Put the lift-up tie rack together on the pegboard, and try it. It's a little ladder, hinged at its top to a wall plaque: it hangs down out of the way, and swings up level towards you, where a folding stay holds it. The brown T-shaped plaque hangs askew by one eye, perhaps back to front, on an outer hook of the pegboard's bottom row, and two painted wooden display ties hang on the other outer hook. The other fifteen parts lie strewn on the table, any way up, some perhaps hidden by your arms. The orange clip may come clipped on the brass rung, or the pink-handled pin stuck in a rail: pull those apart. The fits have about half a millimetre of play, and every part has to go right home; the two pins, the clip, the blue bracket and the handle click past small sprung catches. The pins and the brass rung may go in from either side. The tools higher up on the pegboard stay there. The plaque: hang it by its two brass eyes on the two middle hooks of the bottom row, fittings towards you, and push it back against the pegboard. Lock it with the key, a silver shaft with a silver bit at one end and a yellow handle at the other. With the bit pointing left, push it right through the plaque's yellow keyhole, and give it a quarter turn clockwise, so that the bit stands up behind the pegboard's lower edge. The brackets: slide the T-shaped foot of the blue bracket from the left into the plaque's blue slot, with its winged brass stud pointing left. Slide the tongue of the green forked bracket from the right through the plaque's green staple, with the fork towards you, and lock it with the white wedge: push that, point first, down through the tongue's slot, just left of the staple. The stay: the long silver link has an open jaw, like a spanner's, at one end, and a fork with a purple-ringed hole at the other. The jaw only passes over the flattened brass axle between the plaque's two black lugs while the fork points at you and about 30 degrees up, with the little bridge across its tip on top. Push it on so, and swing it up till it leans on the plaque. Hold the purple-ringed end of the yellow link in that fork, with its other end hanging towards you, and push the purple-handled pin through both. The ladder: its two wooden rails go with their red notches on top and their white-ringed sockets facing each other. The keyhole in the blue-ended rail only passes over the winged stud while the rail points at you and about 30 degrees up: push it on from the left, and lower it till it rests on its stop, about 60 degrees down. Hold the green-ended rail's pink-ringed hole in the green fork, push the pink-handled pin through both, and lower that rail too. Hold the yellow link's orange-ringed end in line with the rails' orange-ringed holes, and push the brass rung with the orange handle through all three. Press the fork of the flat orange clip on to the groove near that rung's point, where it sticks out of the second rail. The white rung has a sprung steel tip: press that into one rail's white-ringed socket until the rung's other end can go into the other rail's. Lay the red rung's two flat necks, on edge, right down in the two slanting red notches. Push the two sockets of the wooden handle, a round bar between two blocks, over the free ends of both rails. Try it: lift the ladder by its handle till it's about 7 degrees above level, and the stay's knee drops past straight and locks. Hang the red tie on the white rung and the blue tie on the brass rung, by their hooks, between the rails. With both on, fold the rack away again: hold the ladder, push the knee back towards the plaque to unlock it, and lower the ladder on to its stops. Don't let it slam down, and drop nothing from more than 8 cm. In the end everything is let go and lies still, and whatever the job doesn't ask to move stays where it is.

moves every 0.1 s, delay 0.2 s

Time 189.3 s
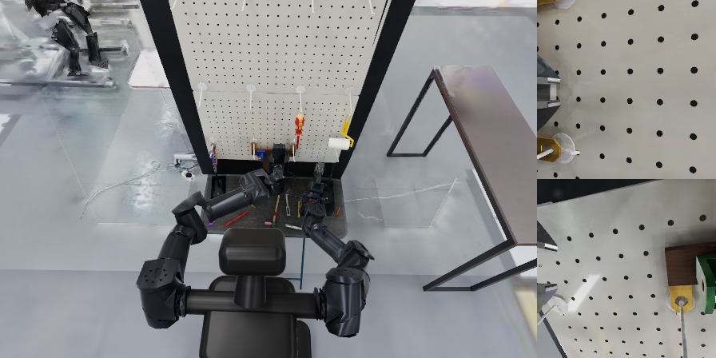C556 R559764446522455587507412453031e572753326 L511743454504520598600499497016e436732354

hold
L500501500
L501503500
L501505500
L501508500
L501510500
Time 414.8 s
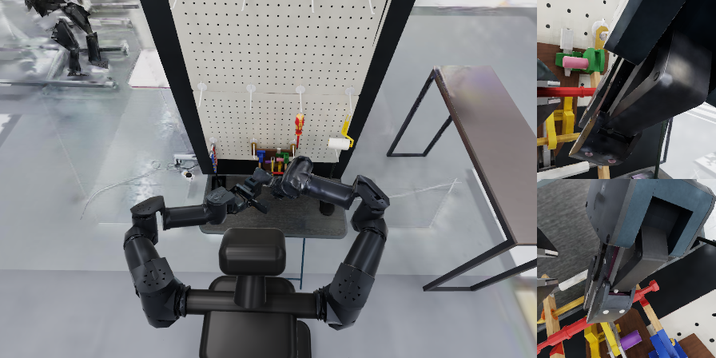C556 R510772418487584552548459578021e578708353 L503764434565515574499598481010e400727348

L503502507502501501491
Re502489501 L502501506
Re502487501 L500502505
R504499503 L500503504
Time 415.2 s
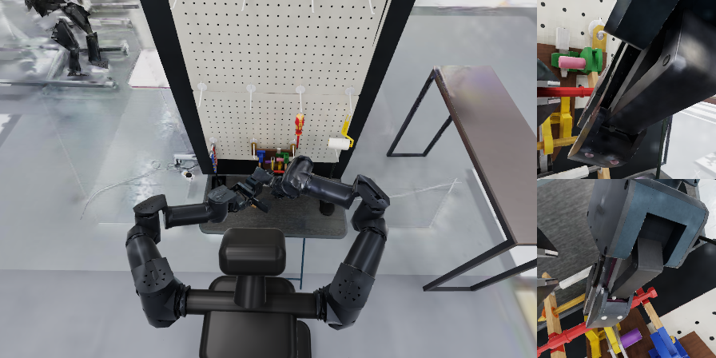C556 R509772418486585552548460578021e578707353 L504765436566514574498599483010e402727349

R502499502 L500503502
hold
hold
hold
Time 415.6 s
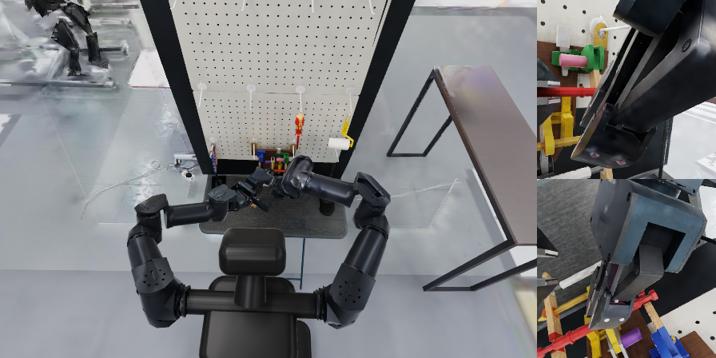C556 R510772418487584552548459578021e578705354 L504765437566514574498599484010e403727349

hold
L499502500
L499502500499499499491
L500502501
hold
L500500502
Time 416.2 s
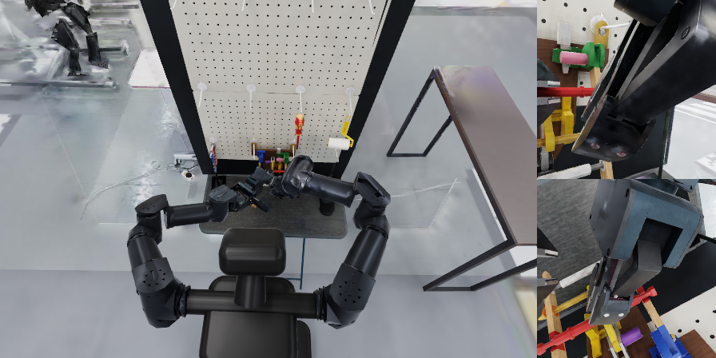C556 R510772418487584552548459578021e578705354 L504766437565514574498598483010e403727349

L499501503
L499502503
L500503503
L499504503
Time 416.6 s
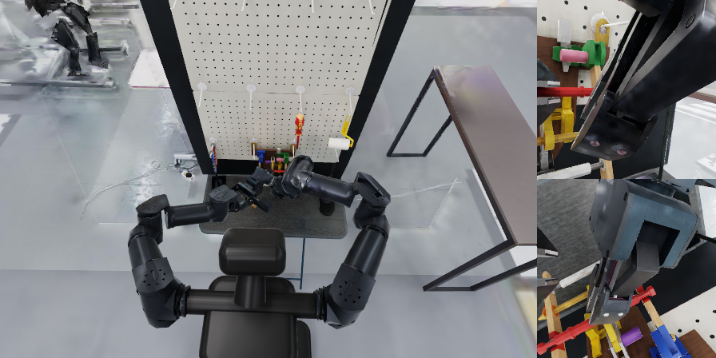C556 R510772418487584552548459578021e578705354 L504767437565514574499598483010e403728349

L500505503
L499505504
L500506504
L499505503
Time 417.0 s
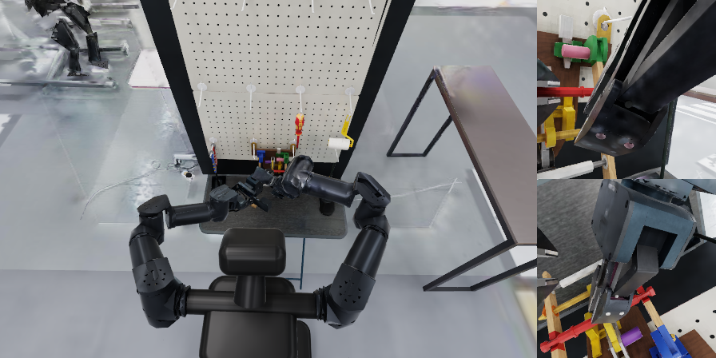C556 R510772418487584552548459578021e578705354 L504768439565514574499599483010e404728350

L500504502
L500503502
L500502501
hold
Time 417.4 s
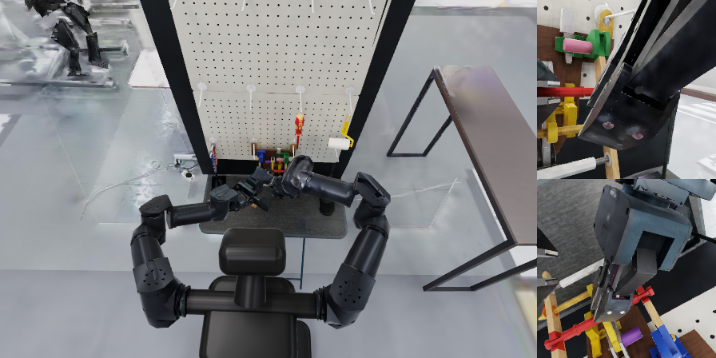C556 R510772418487584552548459578021e578705354 L504770440565514574499599483010e405729350

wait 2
L499501500500500500514
L499501500500500500505
L499500500500500500509
hold
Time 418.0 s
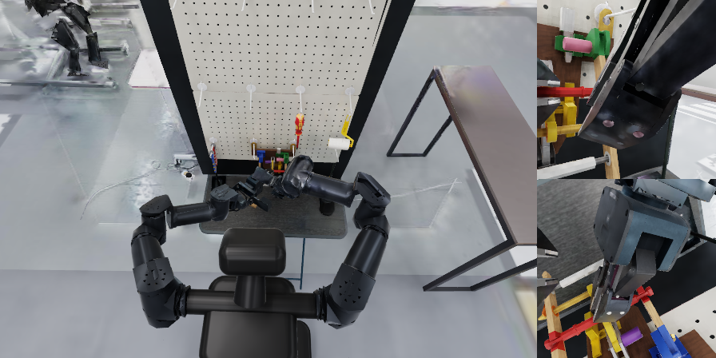C556 R510772418487584552548459578021e578705354 L504770440565514574499599483016e405729350

L496498495500500500505
L492497491
L487497486
L484497481500501501500
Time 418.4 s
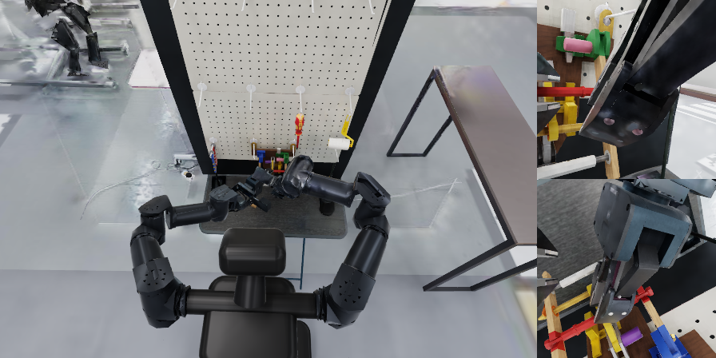C556 R510772418487584552548459578021e578705354 L502770438565514574499598483021e403728349

L485498479502503504500
L487499480503505506500
L491500482505508509500
L494501483506510512500
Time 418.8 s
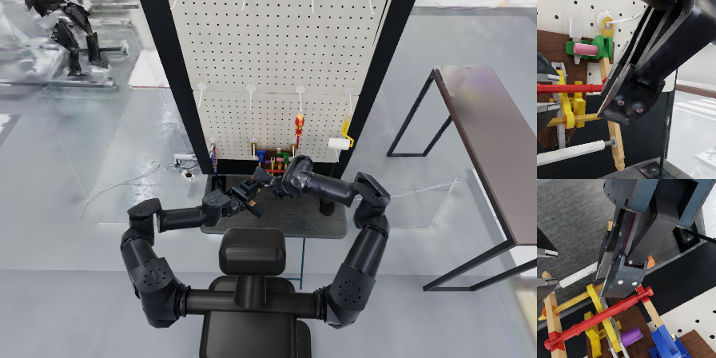C556 R510772418487584552548459578021e578705354 L497769430568515572494599485021e396726346

L495504484506509514500
L494506486507509514500
L493512490506508515500
L491518495506506516500
